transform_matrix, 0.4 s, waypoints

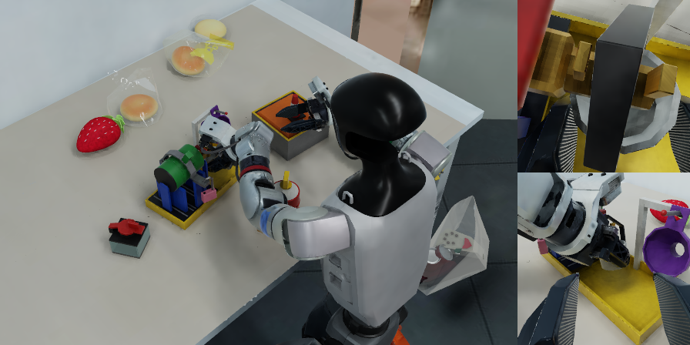R 348 -116 139, 47 88 -7, 88 -48 -2, 43. L 429 25 50, 66 18 -73, 40 -91 13, 46. Camera -424 649 1089, 52 -47 -72, -67 -74 0
right matrix: 0.048 0.879 0.474 0.348 0.057 -0.477 0.877 -0.116 0.997 -0.015 -0.073 0.139; gripper: 0.043
left matrix: 0.641 0.396 0.658 0.429 0.373 -0.909 0.185 0.025 0.671 0.127 -0.730 0.050; gripper: 0.046

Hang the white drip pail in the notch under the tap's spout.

right matrix: 0.047 0.879 0.474 0.347 0.056 -0.476 0.877 -0.116 0.997 -0.015 -0.072 0.139; gripper: 0.044
left matrix: 0.655 0.397 0.643 0.428 0.245 -0.917 0.316 0.035 0.715 -0.049 -0.698 0.040; gripper: 0.035
